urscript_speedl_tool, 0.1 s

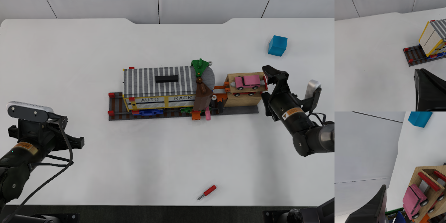R 286 698 377, -22 37 90, 21 92 -33, 98. L -258 612 228, 14 65 75, 98 -1 -18, 0. Camera 845, -1 92 38, 100 1 0

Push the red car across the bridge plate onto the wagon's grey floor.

speedl(in_tool([0.000, -0.002, 0.022, 0.00, 0.00, 0.00]), a=5) # right
rq_move(2) # right
speedl(in_tool([0.000, 0.000, 0.000, 0.00, 0.00, 0.00]), a=5) # left
rq_move(255) # left
